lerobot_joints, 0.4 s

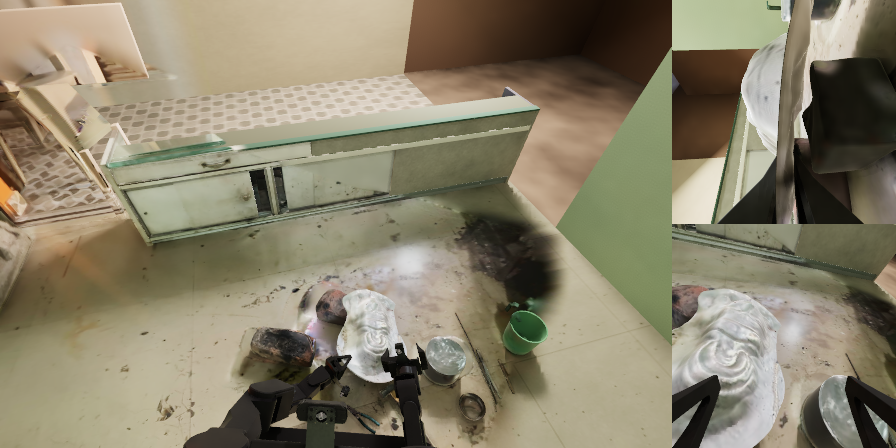R joints 4 11 3 -104 5 2 32, 446 -237 294, 93 -2 -37, 9 -96 28, 99. L joints 34 -2 -101 25 -25 50 7, 472 -52 131, 65 -75 -7, -3 6 -100, 10. Camera -108 -43 1455, 70 5 -71, 7 -100 0
{"right_j1.pos": 3.7, "right_j2.pos": 10.8, "right_j3.pos": 3.3, "right_j4.pos": -104.3, "right_j5.pos": 5.3, "right_j6.pos": 2.3, "right_j7.pos": 32.1, "right_grip.pos": 99, "left_j1.pos": 33.9, "left_j2.pos": -2.3, "left_j3.pos": -101.0, "left_j4.pos": 25.0, "left_j5.pos": -24.5, "left_j6.pos": 50.4, "left_j7.pos": 7.1, "left_grip.pos": 10}

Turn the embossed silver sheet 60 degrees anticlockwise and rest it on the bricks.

{"right_j1.pos": 3.7, "right_j2.pos": 10.8, "right_j3.pos": 3.3, "right_j4.pos": -104.3, "right_j5.pos": 5.3, "right_j6.pos": 2.3, "right_j7.pos": 32.1, "right_grip.pos": 99, "left_j1.pos": 33.6, "left_j2.pos": -2.6, "left_j3.pos": -99.2, "left_j4.pos": 24.4, "left_j5.pos": -23.4, "left_j6.pos": 54.8, "left_j7.pos": 8.0, "left_grip.pos": 0}
